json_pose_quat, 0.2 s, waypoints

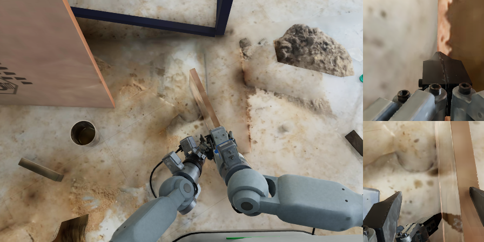R 346 100 140, 62 19 -76, 35 -93 6, 59. L 352 86 9, 63 -43 -65, 27 -66 70, 0. Camera 157 198 1125, 23 -1 -97, -4 -100 0
{"right": {"position": [0.346, 0.100, 0.140], "rotation": [0.034, -0.922, -0.179, -0.343], "gripper": 0.059}, "left": {"position": [0.352, 0.086, 0.009], "rotation": [0.324, 0.871, 0.254, 0.268], "gripper": 0.000}}

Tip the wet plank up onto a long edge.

{"right": {"position": [0.342, 0.098, 0.137], "rotation": [0.031, -0.924, -0.181, -0.336], "gripper": 0.054}, "left": {"position": [0.353, 0.088, 0.011], "rotation": [0.331, 0.868, 0.252, 0.272]}}
